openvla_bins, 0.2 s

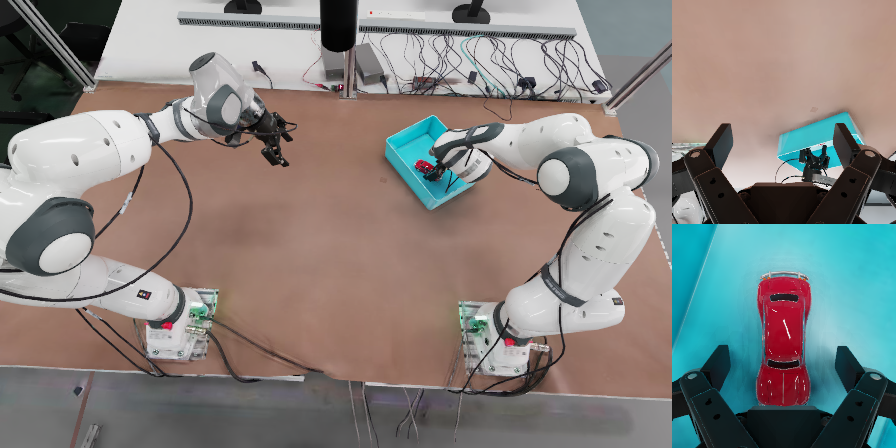R 379 -212 1298, -30 15 94, 63 -71 31, 88. L -143 -217 995, 43 39 82, 5 -91 41, 88. Camera 1127, 1 -40 -92

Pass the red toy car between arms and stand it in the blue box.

128 119 108 128 128 128 255 128 128 128 128 128 128 255
